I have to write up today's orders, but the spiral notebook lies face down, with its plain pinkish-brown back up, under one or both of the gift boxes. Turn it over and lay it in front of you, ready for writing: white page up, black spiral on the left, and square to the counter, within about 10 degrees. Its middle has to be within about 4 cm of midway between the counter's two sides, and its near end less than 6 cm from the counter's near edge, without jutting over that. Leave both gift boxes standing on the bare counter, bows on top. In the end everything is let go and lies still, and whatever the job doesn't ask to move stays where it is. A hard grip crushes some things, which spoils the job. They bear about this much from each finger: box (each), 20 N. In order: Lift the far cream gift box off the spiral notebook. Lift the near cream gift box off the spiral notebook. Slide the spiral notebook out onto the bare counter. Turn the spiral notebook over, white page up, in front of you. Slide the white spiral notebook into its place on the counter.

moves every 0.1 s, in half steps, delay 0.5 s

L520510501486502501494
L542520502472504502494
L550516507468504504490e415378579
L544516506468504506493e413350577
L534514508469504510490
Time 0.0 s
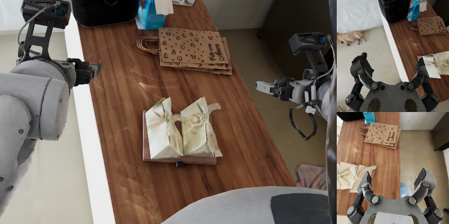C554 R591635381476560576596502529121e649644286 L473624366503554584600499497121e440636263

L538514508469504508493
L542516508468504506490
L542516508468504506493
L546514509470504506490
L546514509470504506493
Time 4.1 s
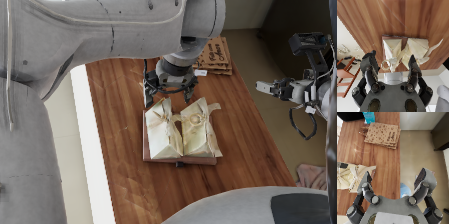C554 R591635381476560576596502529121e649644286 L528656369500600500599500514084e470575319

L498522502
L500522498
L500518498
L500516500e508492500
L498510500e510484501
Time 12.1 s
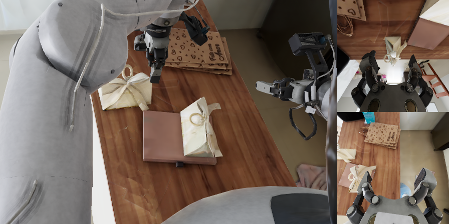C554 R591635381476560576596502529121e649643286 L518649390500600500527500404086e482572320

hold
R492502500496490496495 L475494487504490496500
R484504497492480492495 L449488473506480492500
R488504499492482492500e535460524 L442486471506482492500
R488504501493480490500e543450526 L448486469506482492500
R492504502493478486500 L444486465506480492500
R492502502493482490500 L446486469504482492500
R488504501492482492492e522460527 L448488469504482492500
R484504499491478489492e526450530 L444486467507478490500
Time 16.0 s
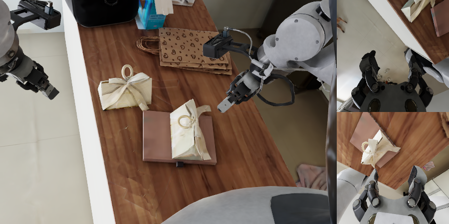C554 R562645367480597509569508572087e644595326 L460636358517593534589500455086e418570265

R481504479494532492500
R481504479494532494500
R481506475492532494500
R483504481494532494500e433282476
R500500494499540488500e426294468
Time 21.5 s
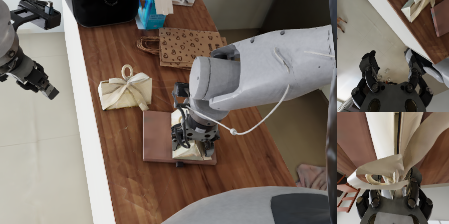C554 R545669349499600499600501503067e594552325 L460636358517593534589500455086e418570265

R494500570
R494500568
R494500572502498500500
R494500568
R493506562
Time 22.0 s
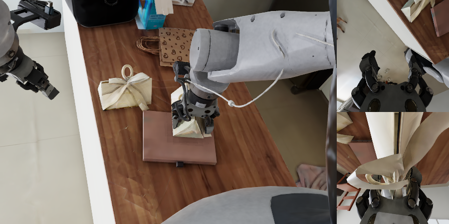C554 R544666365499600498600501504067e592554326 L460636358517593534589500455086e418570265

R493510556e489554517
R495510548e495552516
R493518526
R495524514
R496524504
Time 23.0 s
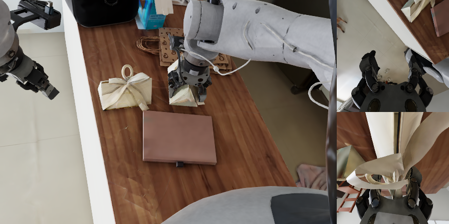C554 R543671387499600499600501504067e586573332 L460636358517593534589500455086e418570265

R498510504e508514506
R494508500
R498502502
hold
hold
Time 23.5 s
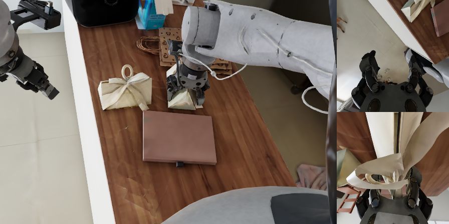C554 R543675388500600500600500505067e586575332 L460636358517593534589500455086e418570265

hold
hold
R498500502500498500519
R498500502500498500519
R498498500500500500513
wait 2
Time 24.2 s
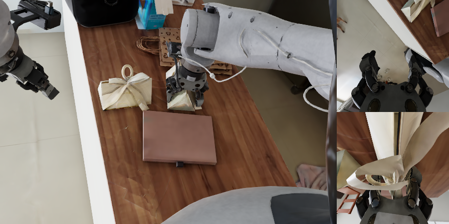C554 R542676388499600499600501505067e587577333 L460636358517593534589500455086e418570265

hold
hold
R500464500
R500430500
R500410504
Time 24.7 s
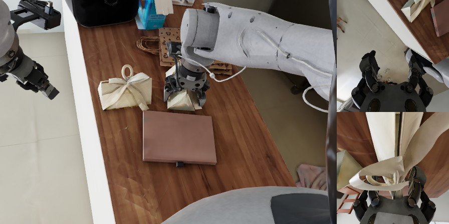C554 R542676388499600499600501505085e587575333 L460636358517593534589500455086e418570265

R500410504
R500410502e521456491
R500410502e521460491
R496446502
R500482504
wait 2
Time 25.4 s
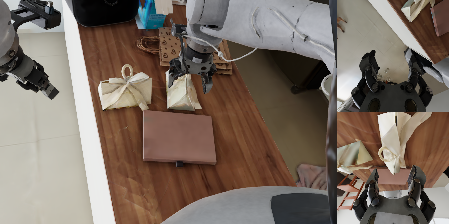C554 R543656388500600499600500505085e588567331 L460636358517593534589500455086e418570265

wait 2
R489500487504484504500
R479500475506470508500
R476498469505464510500
R478498471507464510500
R478498469507466510500
R476500469507466510500
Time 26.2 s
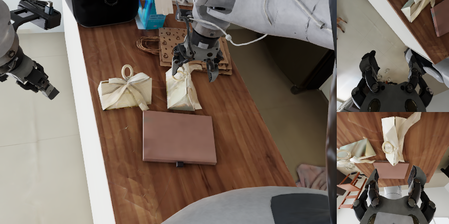C554 R541650388498600501600502510085e591561329 L460636358517593534589500455086e418570265

R476500469507464510505e530492502
R478500469505464510505e530496502
R474500466505466510500
R476500469507466510500
R476498469507464510500
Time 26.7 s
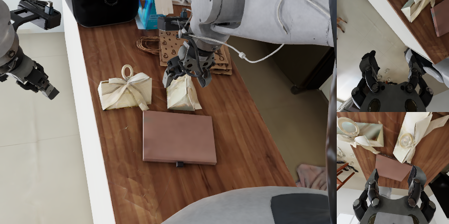C554 R535650380487599505590509542085e597556328 L460636358517593534589500455086e418570265

R478500471505466510500
R476500469505466510500e520506505
R476500471507466510500e520508505
R474506468505466510500
R474510470505464510500
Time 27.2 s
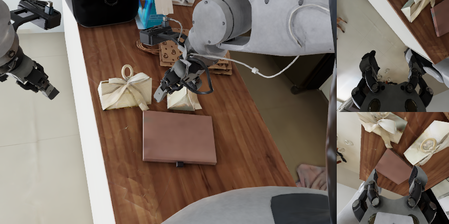C554 R529650372477597506570513570089e602554328 L460636358517593534589500455086e418570265

R473514474505464510500
R475516479505466510500
R475520481507466510500
R475524481507466510500
R475530481506466508500e499536516
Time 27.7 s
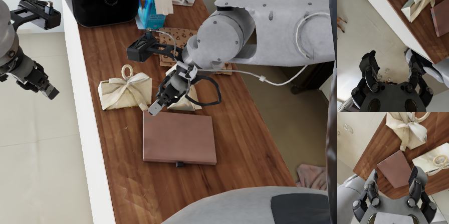C554 R522651365466594503542513590089e605555329 L460636358517593534589500455086e418570265

R475532485506466508500e495542518
R473526488503470510500
R478524493504474508500
R480522493504478506500
R490514495502488502500
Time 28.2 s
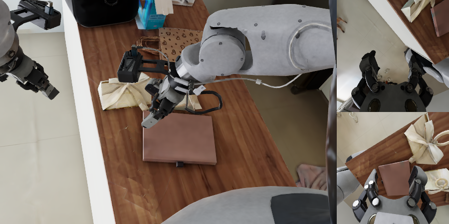C554 R516656360459591497510508599089e604559330 L460636358517593534589500455086e418570265

R492510496502492502500
R492510498502490504500
R492514496502488502500
R492512498502490502500
R490512495502490502500
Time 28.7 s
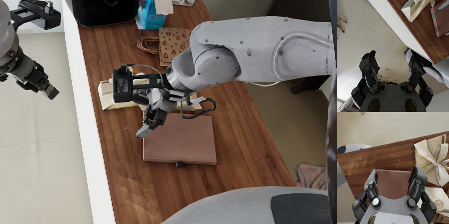C554 R511660358454588490488504599089e602566333 L460636358517593534589500455086e418570265

R492512496502490502500
R494510496500492502500e500518504
R496506498e504514504
hold
hold
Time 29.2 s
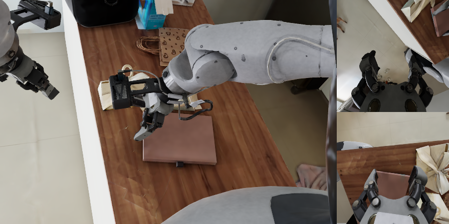C554 R509662357453587488478502598089e601568334 L460636358517593534589500455086e418570265

hold
hold
hold
hold
R502520500
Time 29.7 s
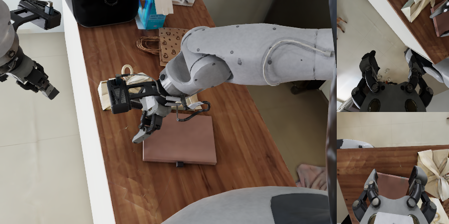C554 R508664357452587486475501597089e600571334 L460636358517593534589500455086e418570265

R502540500
R502552498
R502554496
R514538497
R526522497
R546508497e548504503
R564504494e564498502
R569500486498496500500
R567500482500490500500
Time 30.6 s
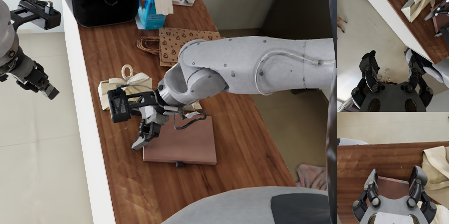C554 R509674357452587486475501597089e602576335 L460636358517593534589500455086e418570265

R566502474500480500500
R566502468498472500500
R566500472500470500500
R566500474500468500500e548508493
R565500476498468500500e546510493
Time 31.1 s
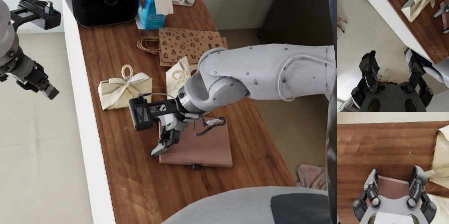C554 R523675354453587485471501596089e612576335 L460636358517593534589500455086e418570265

R563500480498470502500
R537500488500484500500
R533500492498486500500
R539498490500478500500
R540500496500482500500e506484494
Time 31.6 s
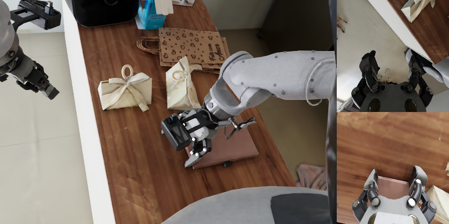C554 R540675347460587471443501582089e623575334 L460636358517593534589500455086e418570265

R520498497498490502500e488474497
R522502501500492498500
R524502501502490498500
R522500499500490500500
R518500499500492500500e482474499
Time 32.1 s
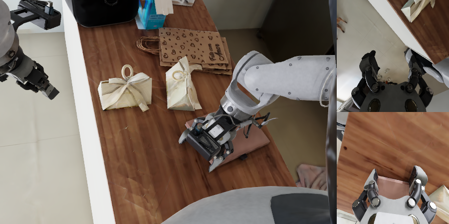C554 R551675344465586464429501571089e629576332 L460636358517593534589500455086e418570265

R514500501500494500500e472464498
R518500503502492496500
R514502501502494498500
R512502499500494500500
R512500499e472474498
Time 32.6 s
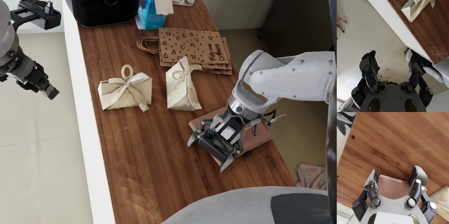C554 R555675344467586461424501565089e628573332 L460636358517593534589500455086e418570265

R508500500e470472498
R508502502
hold
hold
hold
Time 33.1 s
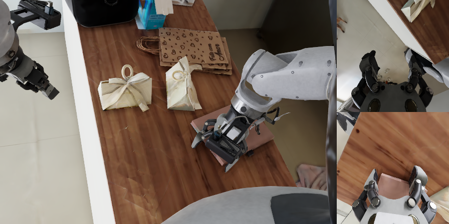C554 R558675344469586460421500561089e625569332 L460636358517593534589500455086e418570265

R484500493500514500500
R467500488500528500500
R467500512498520500500
R474500543498508498500e457502510
R487500545e462500506
R508502529
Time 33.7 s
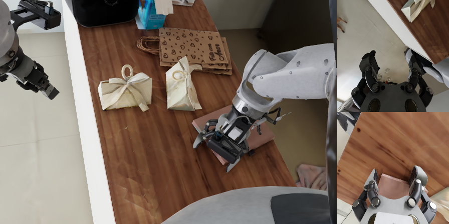C554 R557675344469587462423501564089e621566332 L460636358517593534589500455086e418570265

R535502514500488500500
R550502505500476500500
R558502505500474500500e496494500
R556502507500474500500e484490499
R559502513502470496500
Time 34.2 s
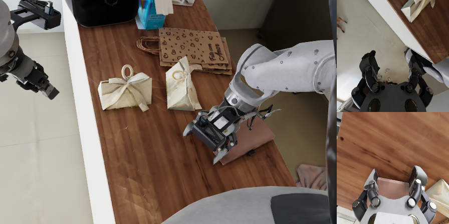C554 R553675351465587464430501571089e617566332 L460636358517593534589500455086e418570265

R553500515502472498500
R531502510500484500500
R528504508500488500500
R530502510500484500500
R529502512500484498500e484502503
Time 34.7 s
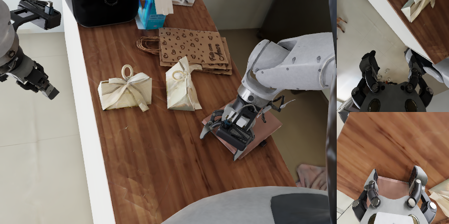C554 R567675352475587457414501551089e617566333 L460636358517593534589500455086e418570265

R518502507500490498500e486500501
R516502505500492498500
R516502505500490500500
R514502505500492500500
R512502505500494500500
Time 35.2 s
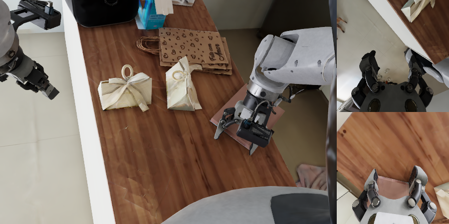C554 R575675355482587454407500537089e616566333 L460636358517593534589500455086e418570265

R512502505500494500500
R512502505500494498500
R512502505500494498500
R506502502
hold
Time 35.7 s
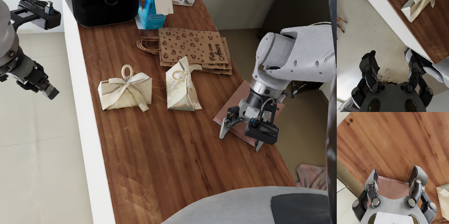C554 R578675356485587453405501531089e614567333 L460636358517593534589500455086e418570265

hold
hold
R500474496500502502505
R500450494502504502505
R510452509510518507506
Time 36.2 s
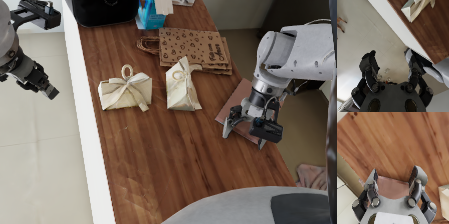C554 R580675357488587452404501527089e614566333 L460636358517593534589500455086e418570265

R519468521516528509500
R527476524515534511506
R529478524515536511500
R531478524515536511506
R529478524515534513500
R529478522517534513506
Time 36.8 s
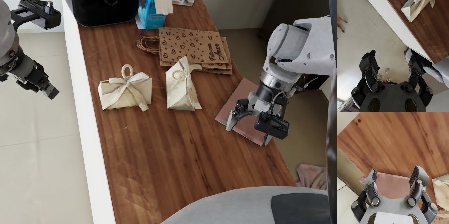C554 R582667359480589460407496537097e621560329 L460636358517593534589500455086e418570265

R529478524517536511505e581498450
R527478524515536513506e577504450
R523476523515534515500
R515486511490556507500
R504494500464580504500
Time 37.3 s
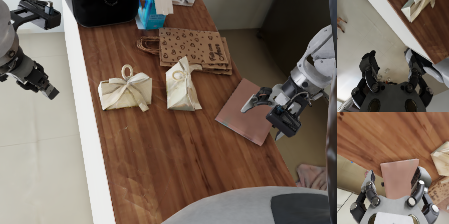C554 R589663366462591484424480562105e638556321 L460636358517593534589500455086e418570265

R498498496456582504500
R500500496456582502500
R502500498454584499500
R502500496452586499500
R504500498450590499500
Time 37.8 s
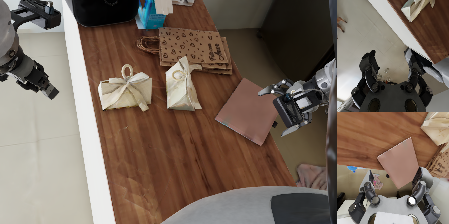C554 R594659371454589502465480592111e649555312 L460636358517593534589500455086e418570265

R506500498448594499500e478486505
R506500500448598499500e494496502
R498498496448598503500
R496498494450592505500
R500500494452584503500
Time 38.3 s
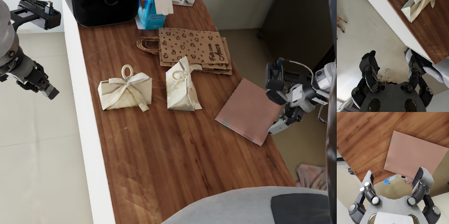C554 R593659371452588501537519591111e642550314 L460636358517593534589500455086e418570265

R512498509473552517500e545530491
R521498521494522530500e571548486
R529498526500520536500
R529498526500520534500
R531498526500520534500
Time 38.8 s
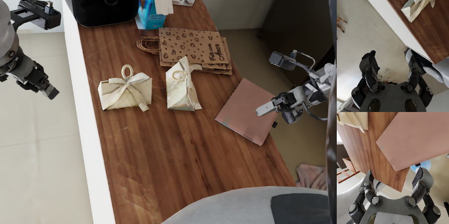C554 R594659371452588502587547515111e642550314 L460636358517593534589500455086e418570265

R530500528500518534500
R530500528500518534500
R531500526500520534500
R533500526500520532500e537564484
R533500526500518532500e531564486
